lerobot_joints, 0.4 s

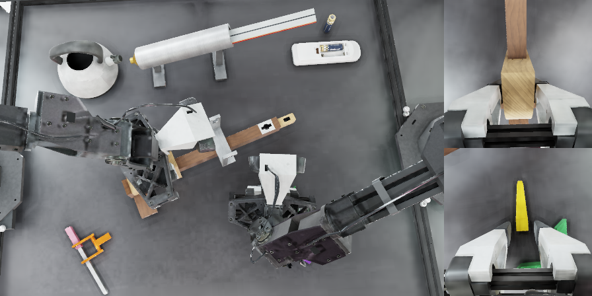R joints 21 30 13 -27 70 133, -49 -105 14, 52 -11 -85, -12 -99 5, 28. L joints -3 6 24 3 54 -24, -7 93 89, 4 -11 -99, -94 -34 0, 30. Camera -164 -5 782, 26 -2 -97, -7 -100 0
{"right_j1.pos": 20.9, "right_j2.pos": 30.1, "right_j3.pos": 12.7, "right_j4.pos": -27.1, "right_j5.pos": 70.3, "right_j6.pos": 132.7, "right_grip.pos": 44, "left_j1.pos": -2.6, "left_j2.pos": 6.3, "left_j3.pos": 24.1, "left_j4.pos": 2.9, "left_j5.pos": 53.5, "left_j6.pos": -23.7, "left_grip.pos": 48}

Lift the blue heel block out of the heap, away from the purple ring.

{"right_j1.pos": 21.5, "right_j2.pos": 26.1, "right_j3.pos": 8.0, "right_j4.pos": -22.7, "right_j5.pos": 76.4, "right_j6.pos": 127.8, "right_grip.pos": 45, "left_j1.pos": -2.6, "left_j2.pos": 6.3, "left_j3.pos": 24.1, "left_j4.pos": 2.9, "left_j5.pos": 53.5, "left_j6.pos": -23.7, "left_grip.pos": 31}
